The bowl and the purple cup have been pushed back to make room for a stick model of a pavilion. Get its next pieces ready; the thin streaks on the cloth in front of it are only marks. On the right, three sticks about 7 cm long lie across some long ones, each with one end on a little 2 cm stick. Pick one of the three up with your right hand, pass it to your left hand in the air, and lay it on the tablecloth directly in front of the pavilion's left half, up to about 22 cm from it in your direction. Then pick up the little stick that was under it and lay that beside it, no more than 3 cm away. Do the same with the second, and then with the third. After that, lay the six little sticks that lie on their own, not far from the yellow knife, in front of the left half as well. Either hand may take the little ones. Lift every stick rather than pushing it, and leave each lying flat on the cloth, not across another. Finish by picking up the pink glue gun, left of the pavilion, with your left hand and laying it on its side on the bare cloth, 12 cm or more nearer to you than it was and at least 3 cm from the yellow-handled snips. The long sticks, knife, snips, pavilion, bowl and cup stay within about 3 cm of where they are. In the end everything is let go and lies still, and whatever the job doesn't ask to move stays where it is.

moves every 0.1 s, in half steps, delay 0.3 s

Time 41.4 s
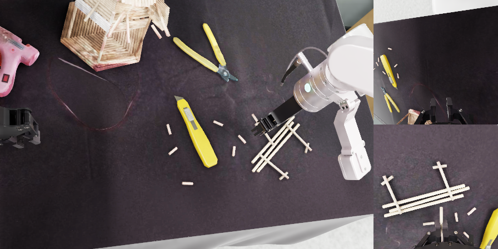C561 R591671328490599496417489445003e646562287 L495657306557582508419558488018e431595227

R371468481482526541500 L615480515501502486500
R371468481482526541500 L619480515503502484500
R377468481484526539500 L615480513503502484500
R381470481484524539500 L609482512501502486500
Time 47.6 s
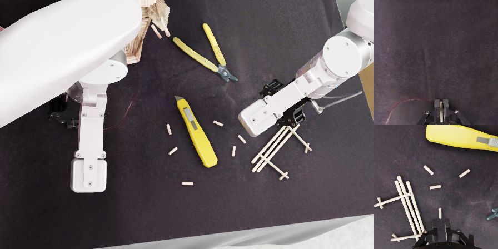C561 R597672336499600500439499580013e647567287 L510677322500600500401500485009e457589266

R502512500 L469448484505502478507
R502506500 L450444467506500460505
R502504500 L446444455509498446500
R502504500 L435448450509496446500
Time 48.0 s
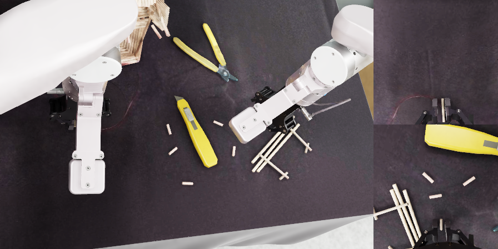C561 R596677335499600500440500580013e645569288 L510672320507600501401507486015e452583264

R502504500 L439452446507498446500
R502506500500498498495 L452466459504498460500
R500506500500498498495 L462480472501498476500
R500506500500498500495 L487490485501500488500
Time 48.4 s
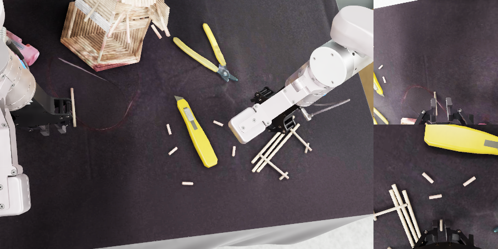C561 R596677335500600500440500580013e645569288 L501661312543590507411543488018e433580245

R502504500500500500495 L492498496
hold
hold
hold
